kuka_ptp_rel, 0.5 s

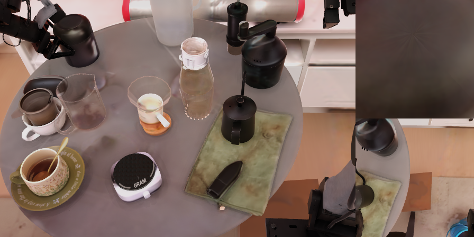R joints -12 78 98 -84 -7 -12, 276 -437 304, 46 3 -89, 3 -100 -2, 98. L joints -7 128 98 -27 31 38, 529 253 72, 40 -56 -72, -81 -59 1, 97. Camera -254 -202 684, 63 12 -77, 8 -99 -9

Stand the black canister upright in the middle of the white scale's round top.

L: GRIP(98.2)
